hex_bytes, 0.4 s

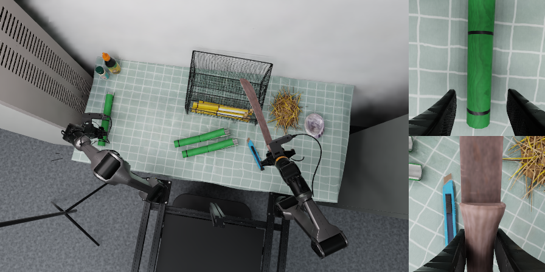R 297 1145 147, -3 90 43, 93 -14 34, 26. L -503 1226 254, 4 97 23, 100 -2 -9, 47. Camera 1308, 0 98 19, 100 0 0

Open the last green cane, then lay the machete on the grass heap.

800800800800800800FFF6E57F399F7EA74E83984D
